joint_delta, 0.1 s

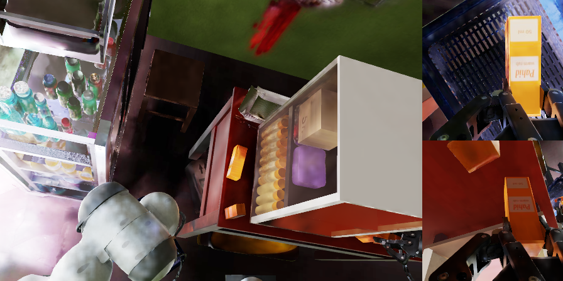R joints 3 -60 -47 -132 -10 86 -83, 206 -548 876, 27 42 -87, -83 56 1, 33. L joints -28 29 -20 -158 -24 175 -26, 173 66 368, -26 -1 -97, -8 100 1, 31. Camera 129 216 1751, 33 -26 -91, 1 -96 27

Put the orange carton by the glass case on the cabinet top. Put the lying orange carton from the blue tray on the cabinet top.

R500499500500502501499467 L502497500502500495500469
